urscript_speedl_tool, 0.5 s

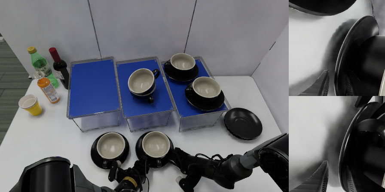R 102 709 241, -62 67 42, -55 -75 38, 23. L 2 706 220, 39 62 68, 30 -78 55, 22. Camera 732, 0 79 61, 100 0 0

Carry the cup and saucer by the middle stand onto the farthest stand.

speedl(in_tool([-0.003, 0.004, -0.002, -0.01, -0.01, 0.01]), a=5) # right
rq_move(255) # right
speedl(in_tool([0.001, 0.004, 0.000, -0.02, 0.00, 0.04]), a=5) # left
rq_move(255) # left
